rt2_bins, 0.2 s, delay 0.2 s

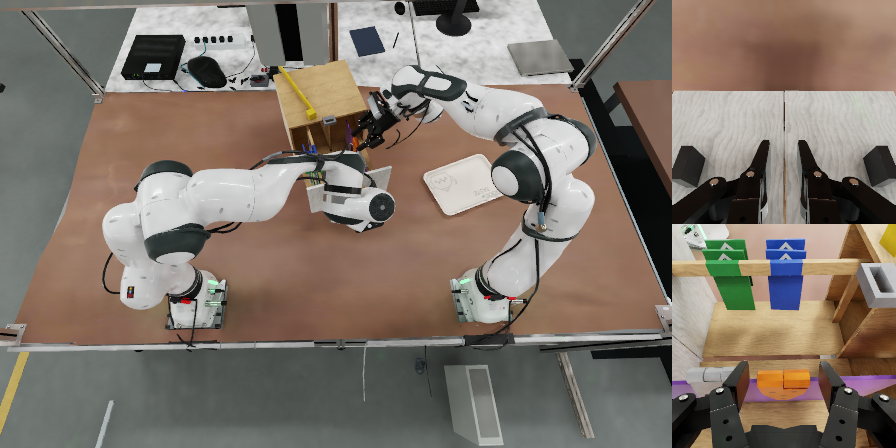R 479 -72 256, -18 72 -68, 97 25 1, 65. L 270 -54 216, 55 16 -82, -28 96 0, 25. Camera -274 -8 1192, 41 1 -91, -1 -100 -2

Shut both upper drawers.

0 131 118 147 128 128 128 66 127 129 128 129 128 128 183
